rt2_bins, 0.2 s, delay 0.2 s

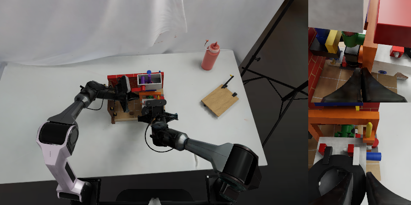R 317 -24 155, 68 3 -74, 4 -100 0, 16. L 402 70 135, 16 -75 -64, -98 -20 -2, 0. Camera -7 -10 940, 42 0 -91, -3 -100 -1

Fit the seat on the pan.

0 128 128 128 128 127 128 255 128 128 128 128 128 128 255
